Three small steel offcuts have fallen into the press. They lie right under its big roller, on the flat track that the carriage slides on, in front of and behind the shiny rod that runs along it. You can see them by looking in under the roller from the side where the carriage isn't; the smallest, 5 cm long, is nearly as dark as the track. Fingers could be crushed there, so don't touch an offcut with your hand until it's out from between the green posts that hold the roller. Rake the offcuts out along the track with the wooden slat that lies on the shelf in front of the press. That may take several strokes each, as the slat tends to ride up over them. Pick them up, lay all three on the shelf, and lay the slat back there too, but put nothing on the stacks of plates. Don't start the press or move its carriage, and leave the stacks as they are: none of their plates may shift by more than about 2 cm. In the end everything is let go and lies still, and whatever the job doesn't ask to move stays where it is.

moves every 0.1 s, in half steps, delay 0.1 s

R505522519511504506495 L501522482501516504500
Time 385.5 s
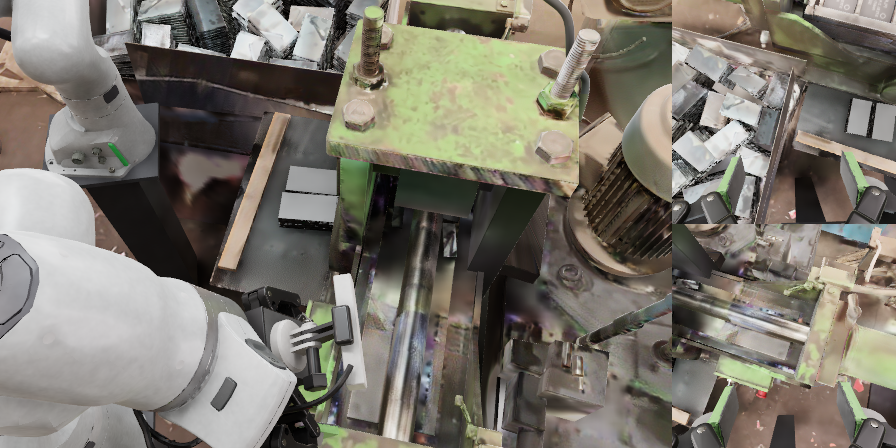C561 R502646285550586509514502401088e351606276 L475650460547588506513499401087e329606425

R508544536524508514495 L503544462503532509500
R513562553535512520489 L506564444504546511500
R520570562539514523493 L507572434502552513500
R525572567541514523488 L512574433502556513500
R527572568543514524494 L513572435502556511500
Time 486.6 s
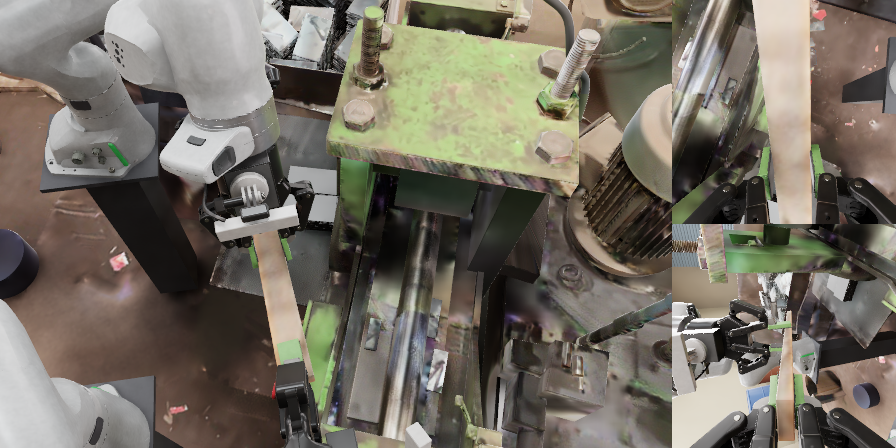C561 R491652296486534593510594467013e389592246 L482669330511593465403502475035e393579433

R500500500500500500535
R500500500500500500525
R500502500500500500513
R500504500
R500504500
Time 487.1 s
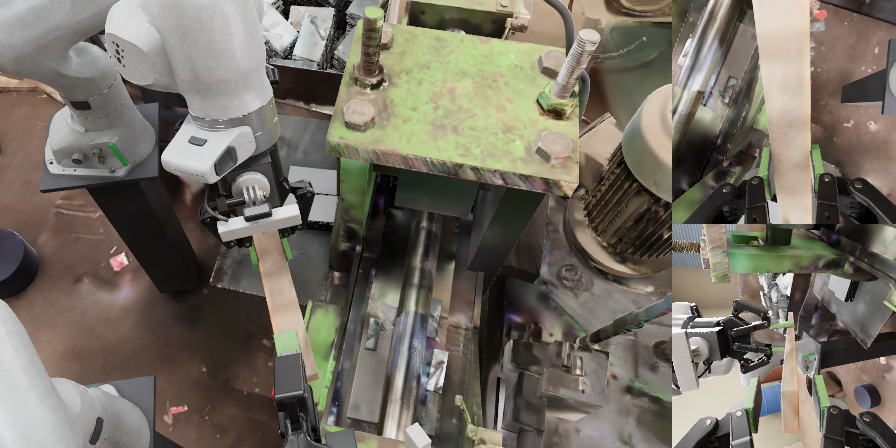C561 R491652296486533593510594468048e388592246 L483669330511593465404501473035e393579433

R500504500
R500504498
hold
hold
hold
hold
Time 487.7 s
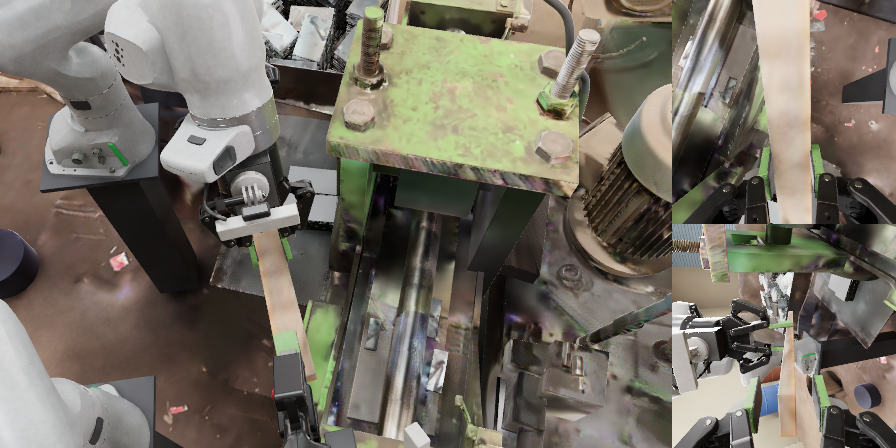C561 R491652296486533593510594468048e388592246 L483669330511593465403502474035e393579433

R505494470
R510482443
R514472417
R511476427
R520502455482504499500
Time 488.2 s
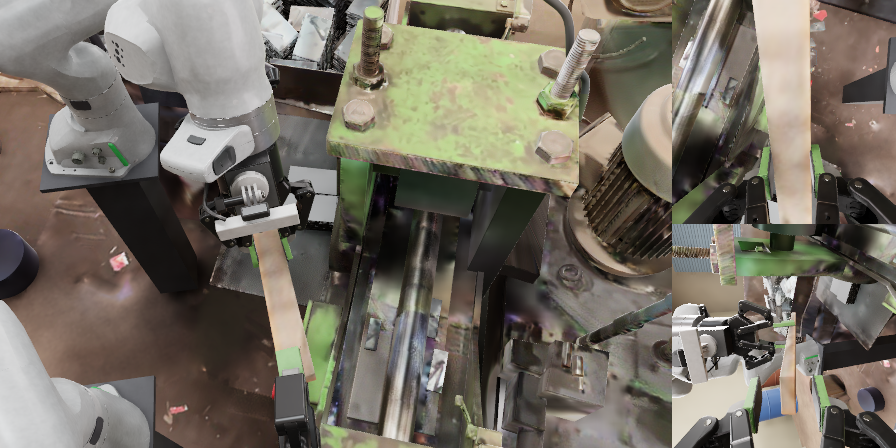C561 R493648288489530595510595471048e388593245 L483669330511593465403502474035e392579433

R529530485468510498500
R532548514460514499500 L494516525504504501490
R529558529457518501500 L485534550508508501490
R522564538459520501500 L479548572510512502490
R510554526469514501500 L482536560508508501490
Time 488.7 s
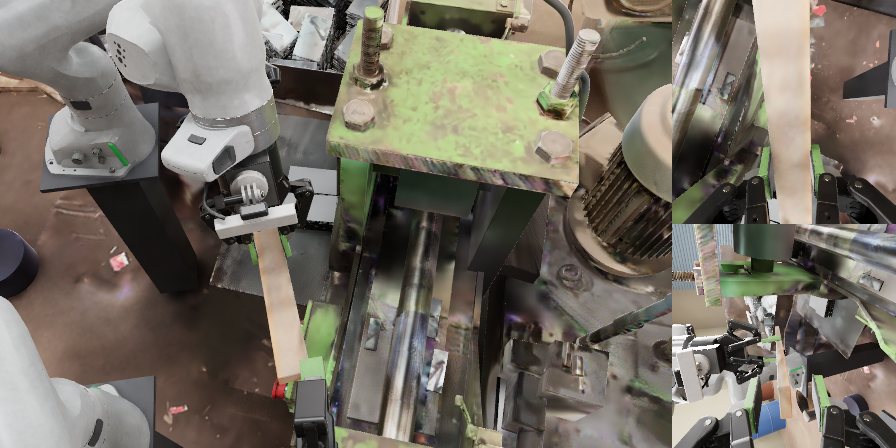C561 R499653290499546589507589454048e386592248 L481673334510594467403502478035e392579435

R508552526472514499500 L479536563508510501490
R510550526472516499500 L478536567510510500490
R512552535468518498500 L476544577510512500490
R503540527474512499500 L483532560508508501490
R503538529474514498500 L483534562508508501490
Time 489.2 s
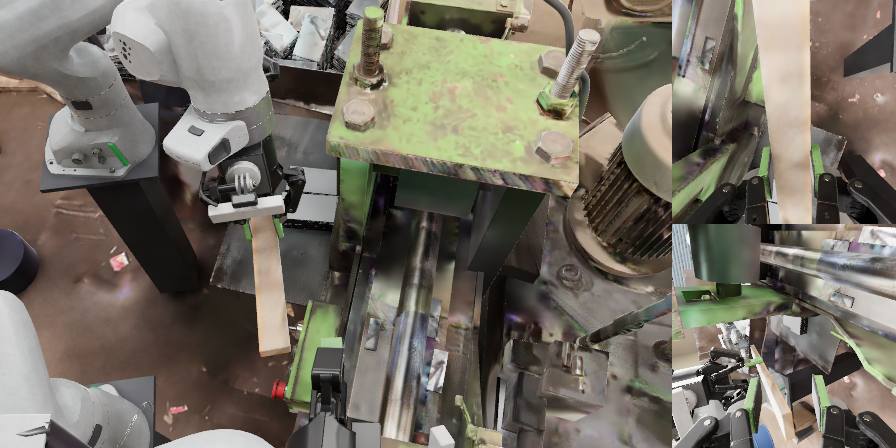C561 R503661297508559580502580441048e383590254 L478681347507596472401503484035e388579438

R507540528472516497500 L482536566508510501490
R511546532470518497500 L479542575510512502490
R502538525476512498500 L483532560506510501490
R501540527474514498500 L483532562506510501490
R506544525472516497500 L481534564508510499490
